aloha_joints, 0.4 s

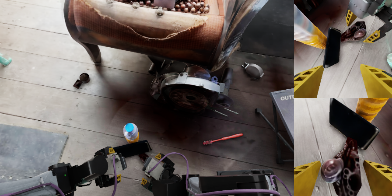R joints 91 126 32 40 22 29, 60 -21 48, 38 54 -75, 82 -58 -1, 92. L joints -71 84 11 19 0 3, 85 122 120, 19 -55 -81, -96 -28 -3, 80. Camera 68 16 867, 36 -4 -93, -5 -100 2
[-1.241, 1.473, 0.199, 0.324, 0.003, 0.057, 0.86, 1.583, 2.202, 0.553, 0.700, 0.391, 0.502, 0.99]

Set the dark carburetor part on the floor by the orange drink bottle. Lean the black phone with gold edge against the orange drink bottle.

[-1.246, 1.472, 0.204, 0.321, 0.023, 0.057, 0.85, 1.610, 1.871, 0.505, 0.398, 0.411, 0.525, 1.00]
